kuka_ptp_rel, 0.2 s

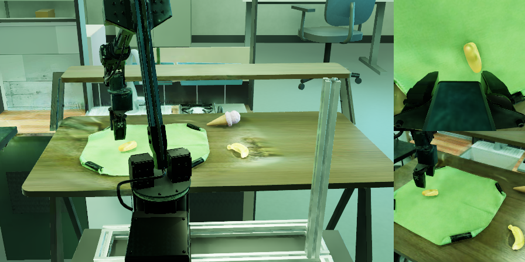R joints 19 22 11 2 58 91, 328 114 49, 0 1 -100, -96 -28 0, 55. Camera -663 -38 445, 93 -3 -38, -3 -100 0

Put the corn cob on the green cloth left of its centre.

PTP_REL {A1 -0.81, A2 -0.54, A3 0.97, A4 0.06, A5 -0.30, A6 1.39}
GRIP(56.0)
